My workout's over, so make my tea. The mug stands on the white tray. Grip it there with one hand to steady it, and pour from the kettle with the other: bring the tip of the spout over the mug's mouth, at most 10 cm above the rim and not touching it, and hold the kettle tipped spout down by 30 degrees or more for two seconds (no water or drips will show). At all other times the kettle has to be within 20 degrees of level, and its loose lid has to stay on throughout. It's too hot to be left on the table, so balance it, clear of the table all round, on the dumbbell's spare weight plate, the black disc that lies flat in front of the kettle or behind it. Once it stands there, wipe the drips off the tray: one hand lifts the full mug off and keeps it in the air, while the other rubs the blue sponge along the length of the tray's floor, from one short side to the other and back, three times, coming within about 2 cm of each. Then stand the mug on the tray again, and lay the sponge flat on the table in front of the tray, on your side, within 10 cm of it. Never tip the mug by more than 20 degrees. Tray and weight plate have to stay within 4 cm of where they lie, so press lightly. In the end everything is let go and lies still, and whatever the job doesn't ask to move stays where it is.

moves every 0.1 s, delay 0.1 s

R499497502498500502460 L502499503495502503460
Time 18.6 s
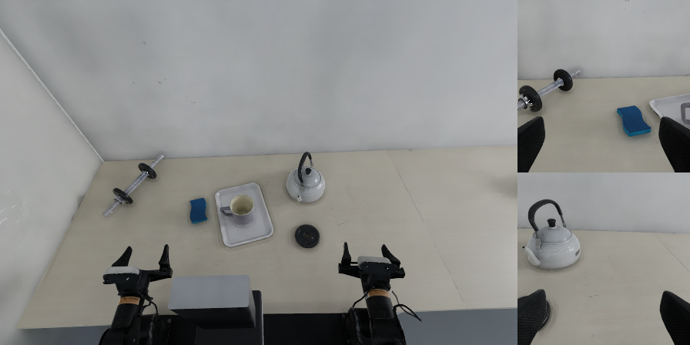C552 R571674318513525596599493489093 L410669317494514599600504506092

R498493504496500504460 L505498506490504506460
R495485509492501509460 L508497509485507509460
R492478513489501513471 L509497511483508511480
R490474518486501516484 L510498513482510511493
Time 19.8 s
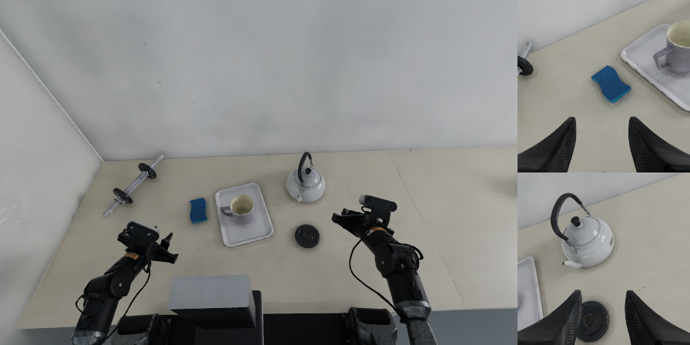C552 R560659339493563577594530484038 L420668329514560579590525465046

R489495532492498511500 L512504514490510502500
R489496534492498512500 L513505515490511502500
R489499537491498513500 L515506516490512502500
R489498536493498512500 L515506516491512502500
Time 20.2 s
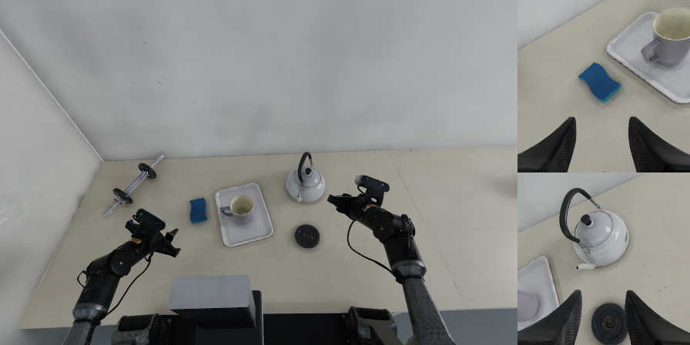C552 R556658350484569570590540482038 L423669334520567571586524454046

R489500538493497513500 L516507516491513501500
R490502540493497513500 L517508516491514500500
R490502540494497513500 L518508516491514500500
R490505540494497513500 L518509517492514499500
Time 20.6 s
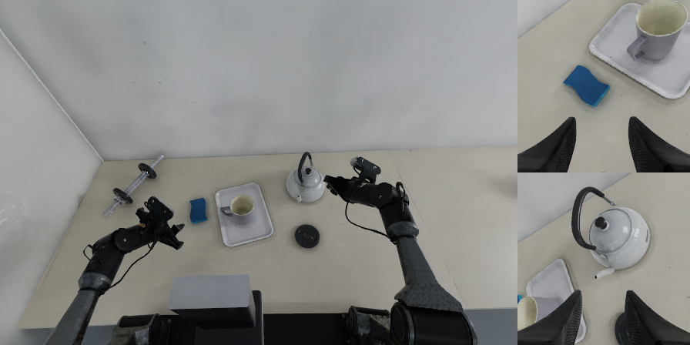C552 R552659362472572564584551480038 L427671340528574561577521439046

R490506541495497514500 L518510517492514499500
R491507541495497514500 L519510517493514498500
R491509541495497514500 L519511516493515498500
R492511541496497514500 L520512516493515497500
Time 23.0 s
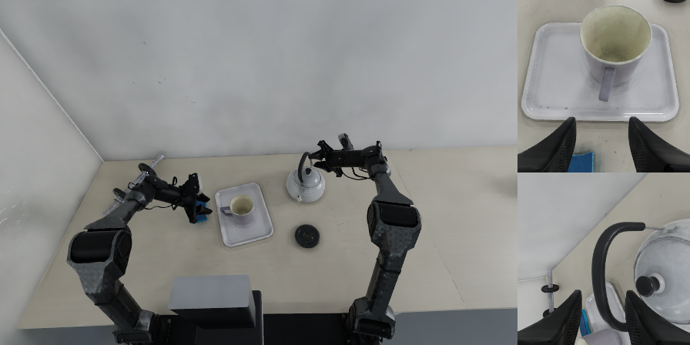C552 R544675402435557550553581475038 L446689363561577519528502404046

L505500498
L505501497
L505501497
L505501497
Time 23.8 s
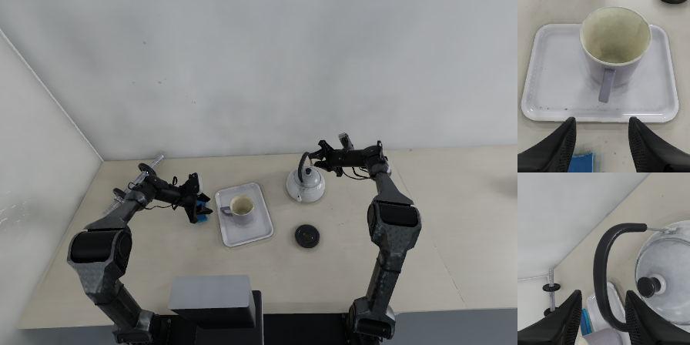C552 R544674402434557550552582476038 L447689363562577519528501404046

L503500499
hold
hold
hold
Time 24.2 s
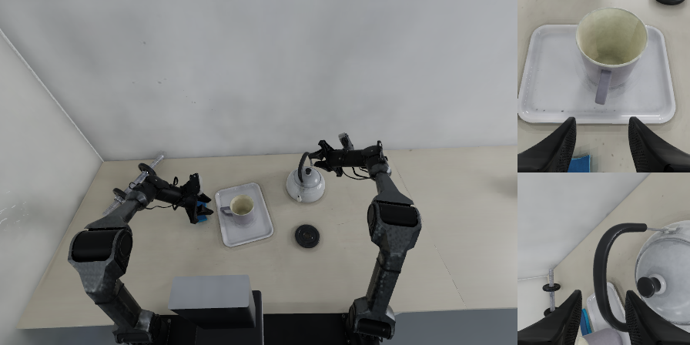C552 R544674402434557550552582476038 L447689363562576518527500404046

R496502503 L506505501
R493504506 L510510503
R486508512 L515518505
R481511516 L516521507
R482509513500500500500 L512517506
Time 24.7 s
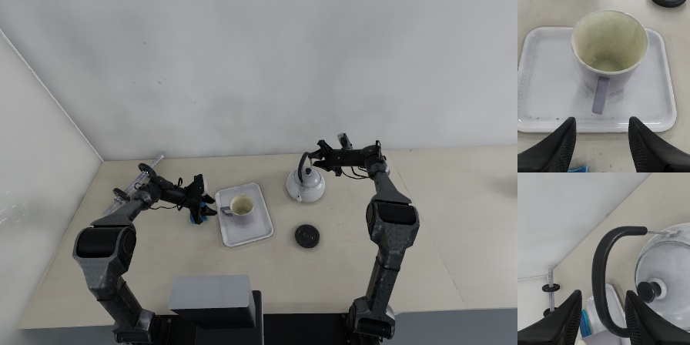C552 R541677405434557549552582476038 L453694364563576516526499404046

R485508511 L509516504
R488506510 L508515503
R491506510 L507515503
R492505509 L506513501
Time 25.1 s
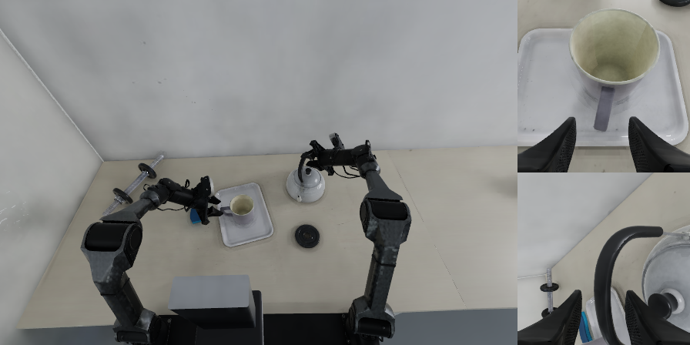C552 R537679408433557548553582477038 L456698366563576517526499404046

R492504507 L504511501
R493504506 L503511501
R493503506 L503511501
R493503506 L504511501
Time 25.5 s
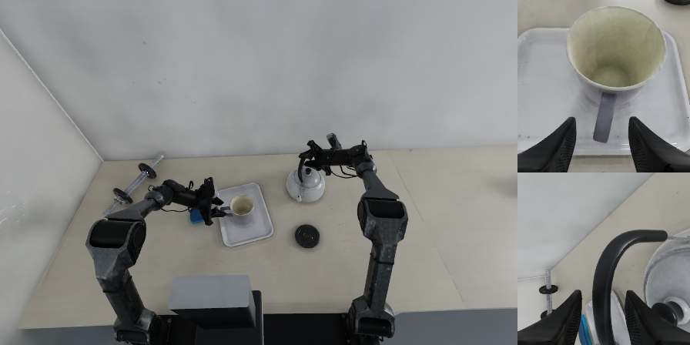C552 R535681409433557548553582477038 L458700366563576517527499404046

R494502505 L502509500
R496502504 L500507500
R496501504 L499505500
R497500504 L499505499
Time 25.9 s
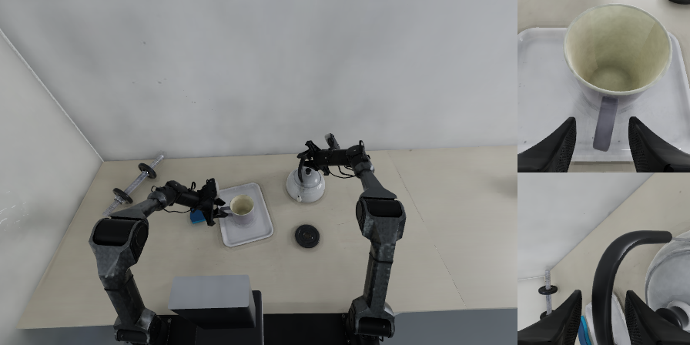C552 R534681409433557548553582477038 L459701366563576517527499404046

R497500503 L499505499
R497500503500501500495 L499505499500499500495
R497500502500501500495 L498504499500499500495
R497500502500501500495 L498504499500499501495
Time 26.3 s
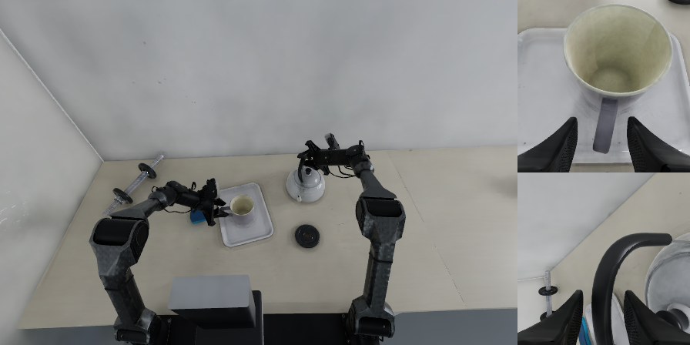C552 R534681410433557549553582477034 L459701366564575517527500404041

R497500502500501500495 L497504499500499501495
R497500502500501500495 L497504499500499501495
R496500501500501500495 L497504499500499501495
R496500501500501500495 L497504499500499501495
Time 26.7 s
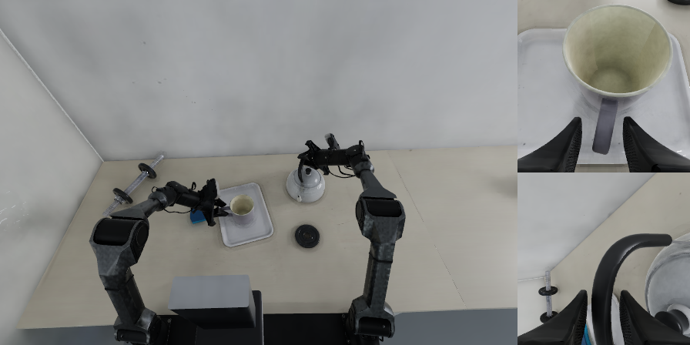C552 R534681410433557549552582477027 L459701366564575517526500404034

R497500502500501500495 L497504499500499501495
R497500502500501500495 L498503500500499501495
R497499501501501500495 L498502500500499501495
R497498501501501500495 L498502500500499501495
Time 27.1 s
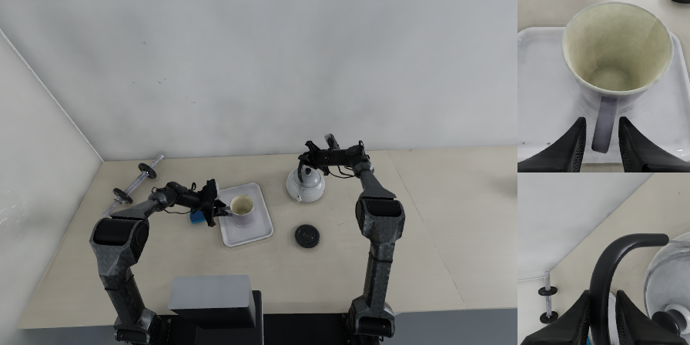C552 R535682410433557548552582476020 L459702366563575518527500404027

R497498501501501500495 L498502499500499501495
R496498501501501500495 L498502499500500501495
R496497501501501500495 L499502499500500500495
R496498501501501500508 L499501499500500500495
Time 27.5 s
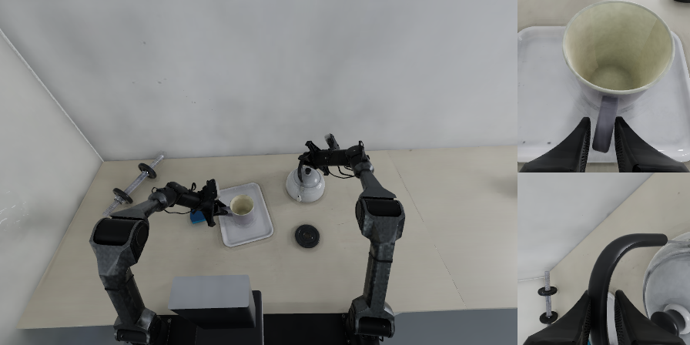C552 R535682410433557548552582476020 L459702366563575518527500404020

R497498501 L499501499499499500495
R497497501 L498502499499499501495
R497498501 L498502499499499501495
R497498501 L498502499500500501495
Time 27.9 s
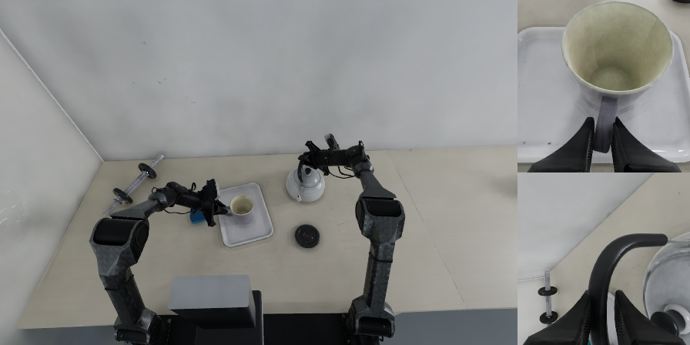C552 R534682410433557548552582476020 L459702366563575518527500404013

R496498501 L498502499500500501495
R496497501 L498502499500500501495
R497497501 L498502499500500501495
R497498501 L498502499500500501508
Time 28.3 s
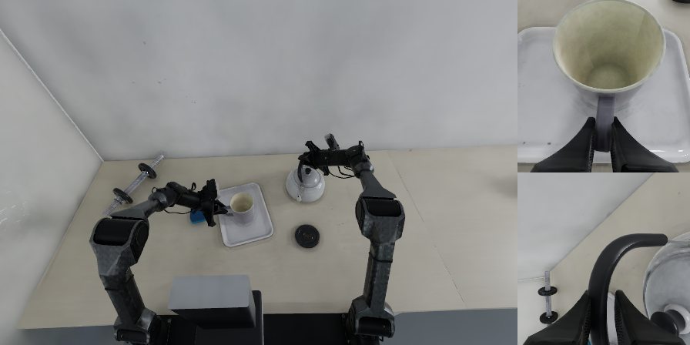C552 R534682410433557548552582476020 L459702366563575518527500404013

R497498501 L498502499
R497497501 L498501499
R497498501 L499501499
R497498501
R496497501
R496498501 L499501499
R496497501 L499501499
R497497501
R497497501
R497498501
R497498501
R497498501
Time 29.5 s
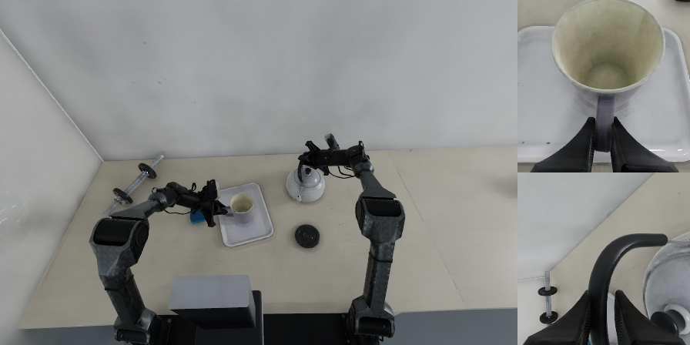C552 R534682410433556549552582477020 L459702366563576518527500404013

R497498501
R497498501504498498500
R499499501508495496500
R501499500510493495500
R501499500511492494500
R500499500508494495500
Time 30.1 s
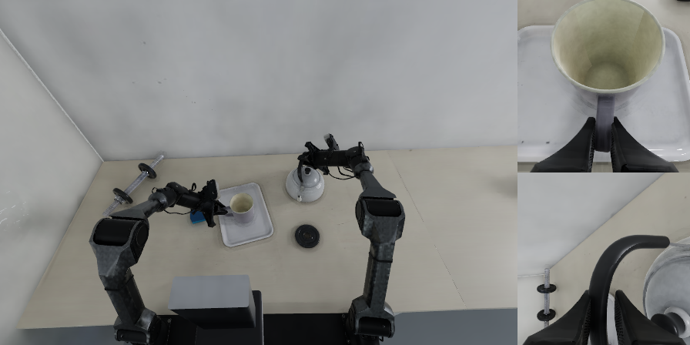C552 R534682410432554549554583485020 L459702366563576518527500404013

R501499500506495496500
R502499500505496496500
R503499500505497496500
R503499500504497496500
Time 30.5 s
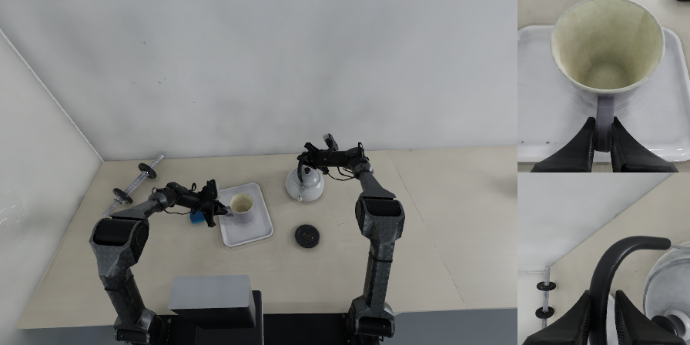C552 R533682410431553550555583486020 L459702366563576518527500404013

R503499500504497496500
R503499500504497496500
R504499500504497496500
R503499500504497496500
R503499500504497496500
R503499500504497496500
R503500500504497496500
R503499500504497496500
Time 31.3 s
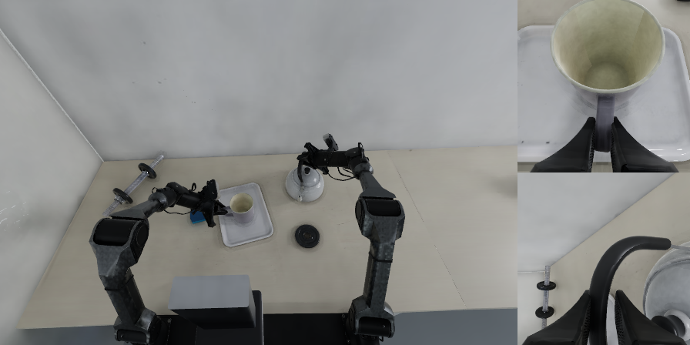C552 R533682410431553549555583487020 L459702366563576518527500404013

R502492502504499498490
R501486503503500500490
R498468506504502503490
R496449509504504507490
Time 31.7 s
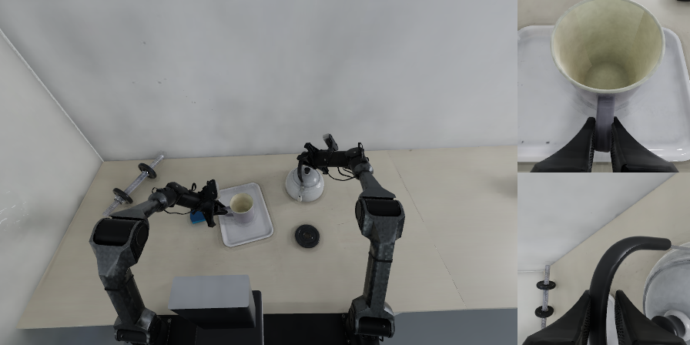C552 R533682410431553549555583487020 L459702366563576518527500404013

R490431507504503507490
R484415504506501506490
R484423500506500505490
R474430497507499505490
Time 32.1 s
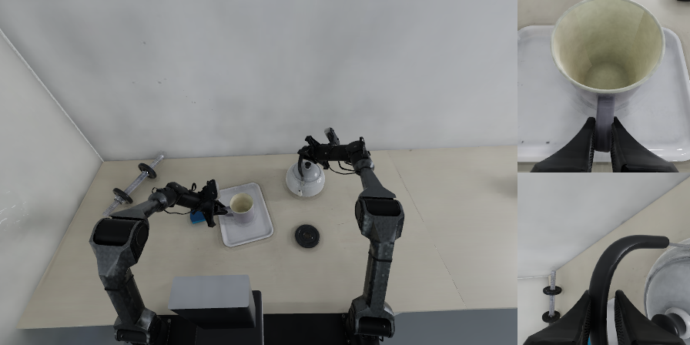C552 R533673413432553551553583484020 L459702366563576518527500404013

R463436495507497505490
R457439495507496505490
R454438495507496505490
R453437496507497505490
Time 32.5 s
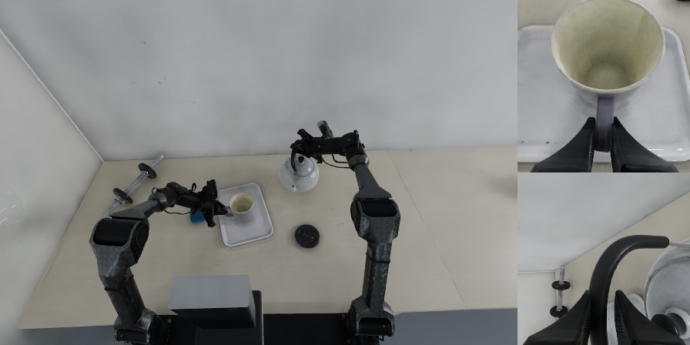C552 R522666412429552548554584489019 L459702366563576518527500404013

R456440496507497505490
R457443496508498505490
R456444495508497505490
R459445496508498505490
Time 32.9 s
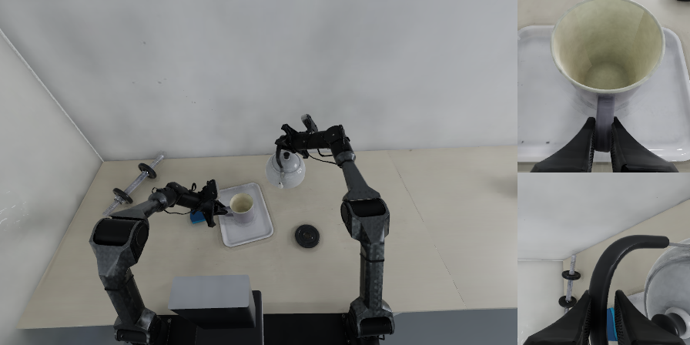C552 R507660411427551544554584493019 L459702366563576518527500404013

R458444495510498505490
R457444493511498505490
R457444492512498505490
R457444492513499506490
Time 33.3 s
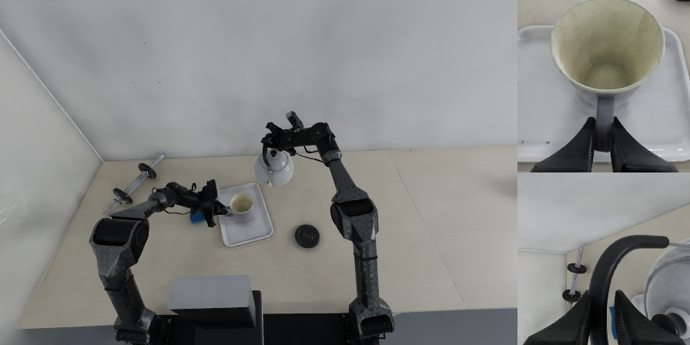C552 R493656409425551542556583500019 L459702366563576518527500404013

R457444492514500506490
R458443492515500506490
R459441491518500506490
R459439489520500506490
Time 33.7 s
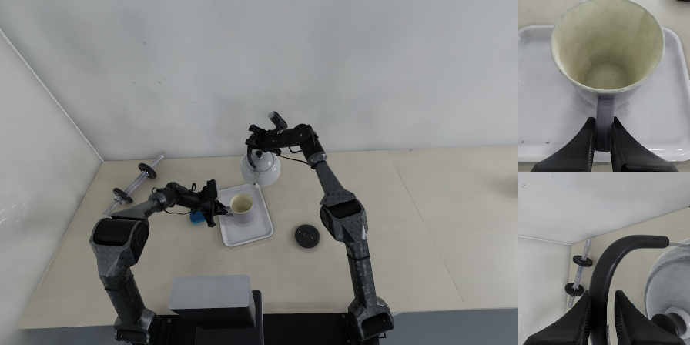C552 R478654405423549540557582509019 L459702366563576518527500404013

R468440491520501506490
R480438486523503505490
R490436481527504504490
R499432478531505504490
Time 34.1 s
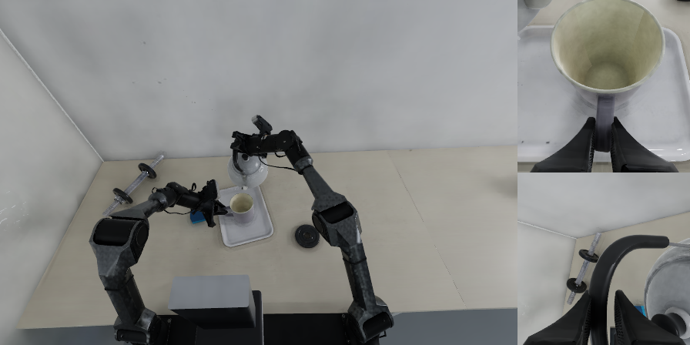C552 R470655399423547543559578521019 L459702366563576518527500404013

R502430486527505506490
R503427486528505506490
R504427482529505504490
R505430477532505502490
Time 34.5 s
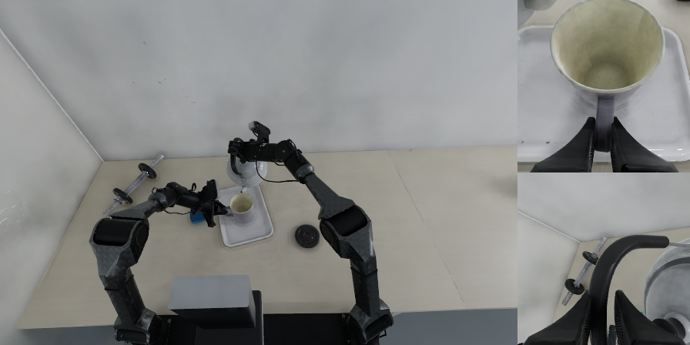C552 R470651394423540550560573532019 L459702366563576518527500404013

R505431479531505503490
R504432481529504503490
R505436488523504504490
R506441493519503504490
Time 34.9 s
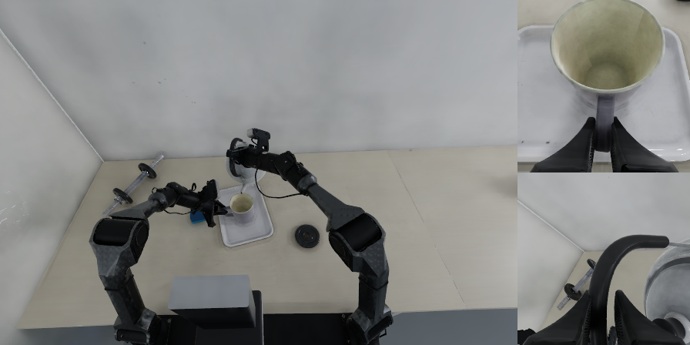C552 R468646388424531557561566545019 L459702366563576518527500404013

R505444495516502504490
R506447496515502503490
R505447494514502503490
R504446493514501503490
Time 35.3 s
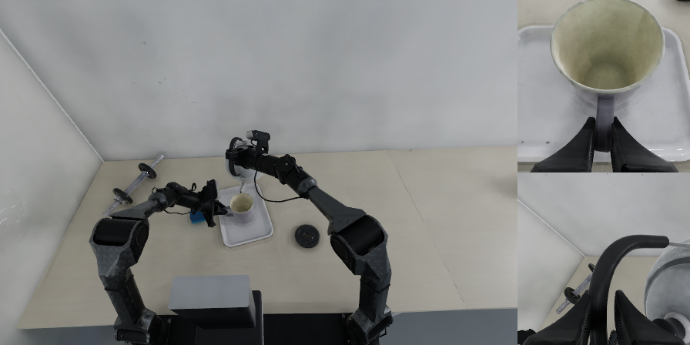C552 R469646388425529559561564546019 L459702366563576518527500404013

R504445493514501503490
R504445492514500503490
R503445492514500503490
R503445492514500503490
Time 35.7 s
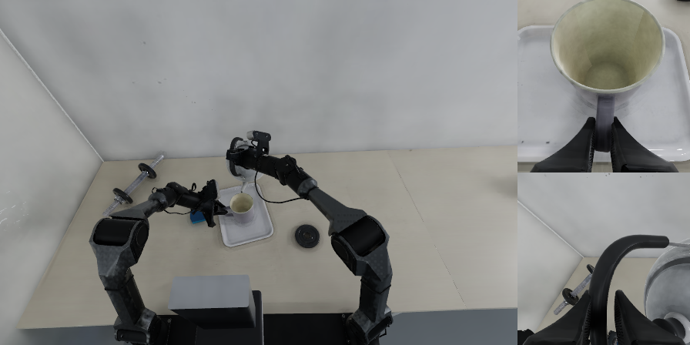C552 R469646388425529560562564547019 L459702366563576518527500404013

R503446492514500504490
R503446492514500504490
R503446492514500503490
R503446491514500503490
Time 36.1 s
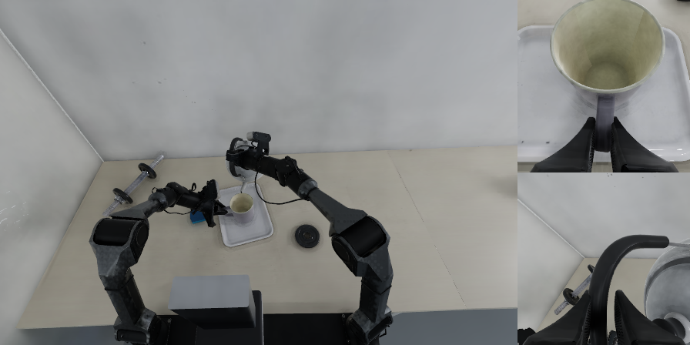C552 R469646387425528560561563547019 L459702366563576518527500404013

R503446491514500503490
R502446491515500503490
R502446491514499503490
R502446491514499503490
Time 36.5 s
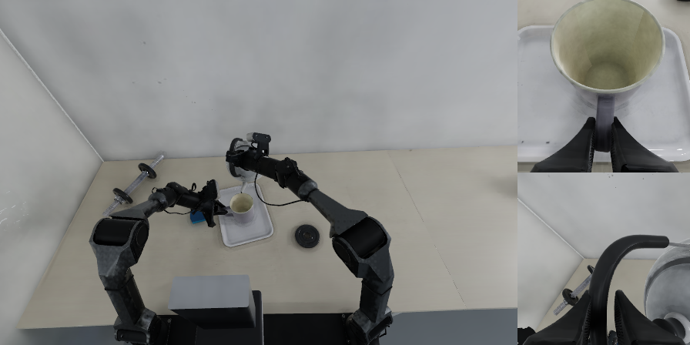C552 R469645387425527561562562548019 L459702366563576518527500404013

R502446490514499503490
R502446490514499503490
R502448497510499504490
R502450504505499505490
